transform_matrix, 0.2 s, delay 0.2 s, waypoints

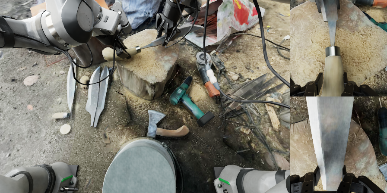R 590 -67 226, -16 24 -96, -84 -54 0, 44. L 512 90 228, 16 -40 -90, -93 -37 0, 42. Camera 70 -1 711, 43 1 -90, 2 -100 0
right matrix: 0.518 -0.840 -0.160 0.590 -0.805 -0.542 0.239 -0.067 -0.288 0.005 -0.958 0.226; gripper: 0.044
left matrix: 0.333 -0.929 0.158 0.512 -0.840 -0.369 -0.398 0.090 0.428 0.000 -0.904 0.228; gripper: 0.042

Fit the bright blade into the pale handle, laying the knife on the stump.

right matrix: 0.511 -0.844 -0.161 0.568 -0.810 -0.536 0.239 -0.020 -0.288 0.008 -0.958 0.225; gripper: 0.004
left matrix: 0.343 -0.925 0.164 0.512 -0.835 -0.380 -0.397 0.090 0.429 -0.001 -0.903 0.228; gripper: 0.003
